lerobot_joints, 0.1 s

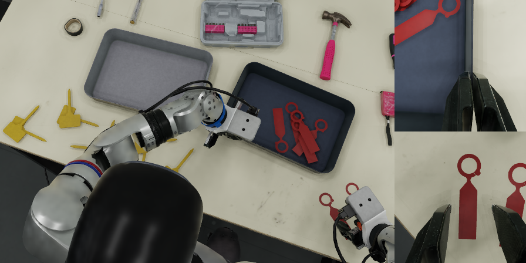R joints -23 -90 67 22 55 -10 43, 201 -325 42, 32 37 -87, 74 -67 -1, 40. L joints -60 5 -49 41 9 23 -58, 305 -68 38, 3 -54 -84, -98 13 -12, 3. Camera 15 -63 925, 29 9 -95, 30 -95 0
{"right_j1.pos": -23.5, "right_j2.pos": -89.9, "right_j3.pos": 66.8, "right_j4.pos": 22.1, "right_j5.pos": 55.3, "right_j6.pos": -10.3, "right_j7.pos": 42.6, "right_grip.pos": 49, "left_j1.pos": -60.4, "left_j2.pos": 5.4, "left_j3.pos": -48.6, "left_j4.pos": 40.8, "left_j5.pos": 9.1, "left_j6.pos": 22.6, "left_j7.pos": -58.3, "left_grip.pos": 3}

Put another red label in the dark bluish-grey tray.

{"right_j1.pos": -22.6, "right_j2.pos": -90.1, "right_j3.pos": 67.2, "right_j4.pos": 22.7, "right_j5.pos": 55.9, "right_j6.pos": -10.6, "right_j7.pos": 42.6, "right_grip.pos": 49, "left_j1.pos": -60.4, "left_j2.pos": 5.4, "left_j3.pos": -48.6, "left_j4.pos": 40.8, "left_j5.pos": 9.1, "left_j6.pos": 22.6, "left_j7.pos": -58.3, "left_grip.pos": 0}
